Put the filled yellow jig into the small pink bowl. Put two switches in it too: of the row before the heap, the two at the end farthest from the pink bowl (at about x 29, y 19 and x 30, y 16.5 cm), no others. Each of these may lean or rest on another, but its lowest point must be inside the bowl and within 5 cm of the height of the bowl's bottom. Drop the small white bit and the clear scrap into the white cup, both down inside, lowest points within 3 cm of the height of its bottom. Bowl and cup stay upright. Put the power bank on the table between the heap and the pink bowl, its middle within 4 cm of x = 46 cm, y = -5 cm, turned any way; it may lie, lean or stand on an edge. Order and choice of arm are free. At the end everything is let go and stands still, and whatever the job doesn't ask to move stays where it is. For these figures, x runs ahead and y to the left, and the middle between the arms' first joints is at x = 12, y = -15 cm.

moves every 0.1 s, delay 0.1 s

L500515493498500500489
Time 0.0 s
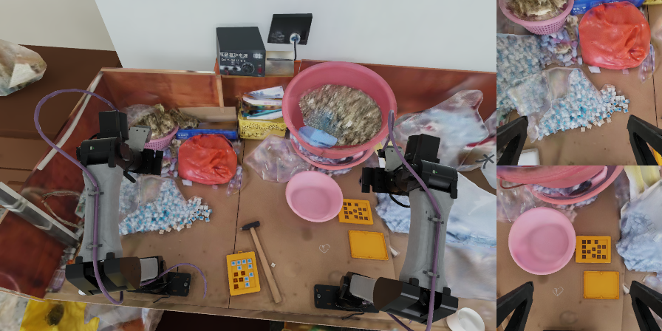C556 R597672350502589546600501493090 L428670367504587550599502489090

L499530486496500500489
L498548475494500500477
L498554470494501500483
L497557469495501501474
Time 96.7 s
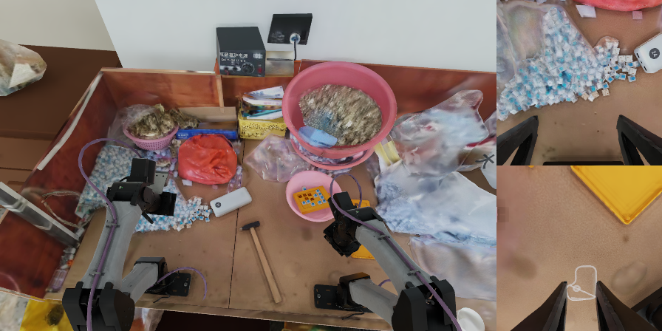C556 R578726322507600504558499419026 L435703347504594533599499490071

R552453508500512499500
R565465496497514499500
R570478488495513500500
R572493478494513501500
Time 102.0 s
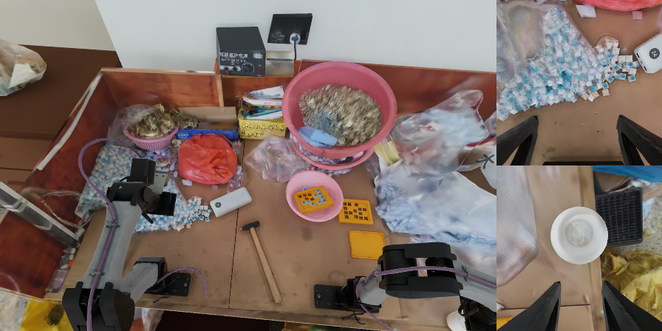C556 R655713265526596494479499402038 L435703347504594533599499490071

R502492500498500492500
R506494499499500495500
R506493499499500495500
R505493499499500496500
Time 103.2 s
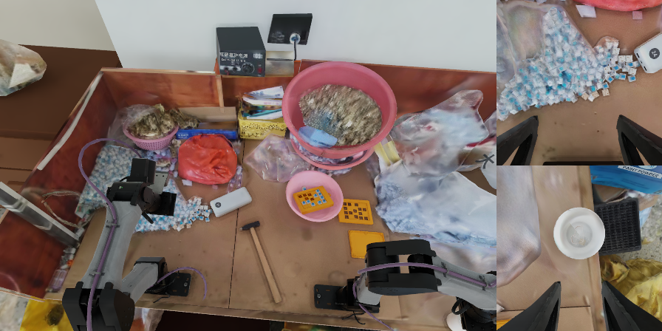C556 R654712265532594492479499402038 L435703347504594533599499490071

R503494500499500497500
R503494500499500497500
R503494499499500497500
R503494499499500497500
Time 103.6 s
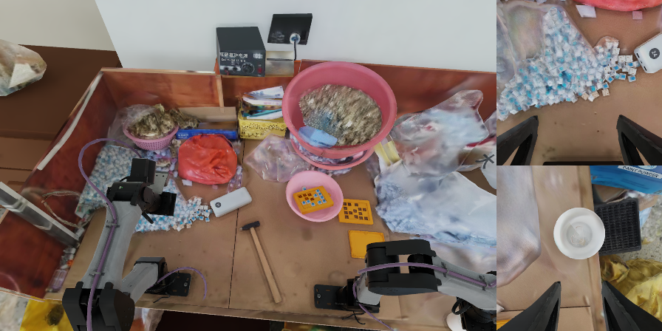C556 R654712265532594492479499402038 L435703347504594533599499490071

R503494499499500497500
R503494500499500497500
R503494499499500497500
R503494499499500497500
R503494499499500497500
R503494499499500497500
R503494499499500497500
done
